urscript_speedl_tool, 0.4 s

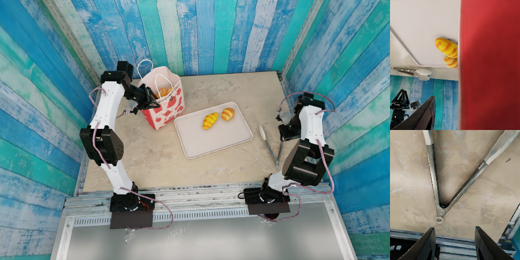R 394 844 430, 0 100 -1, 96 1 27, 33. L -186 739 562, 62 77 17, -29 2 96, 35. Camera 980, -2 87 49, 100 2 0

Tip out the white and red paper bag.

speedl(in_tool([0.000, 0.000, 0.000, 0.00, 0.00, 0.00]), a=5) # right
rq_move(160) # right
speedl(in_tool([0.000, 0.001, 0.001, 0.00, 0.00, 0.00]), a=5) # left
rq_move(160) # left
